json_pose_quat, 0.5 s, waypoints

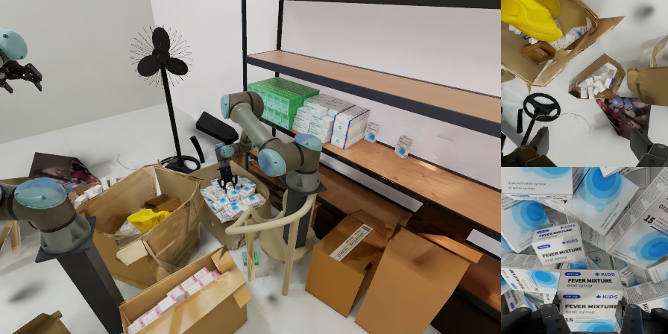R 498 -255 277, -50 -5 -86, 11 -99 0, 55. L 371 529 1087, 48 -2 -88, 2 100 -2, 87. Camera -802 60 1399, 77 -27 -57, -33 -94 0
{"right": {"position": [0.498, -0.255, 0.277], "rotation": [0.013, 0.964, 0.054, -0.260], "gripper": 0.055}, "left": {"position": [0.371, 0.529, 1.087], "rotation": [0.247, 0.006, 0.969, -0.011], "gripper": 0.087}}

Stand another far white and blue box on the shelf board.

{"right": {"position": [0.486, -0.393, 0.387], "rotation": [0.121, 0.966, 0.079, -0.213], "gripper": 0.015}}
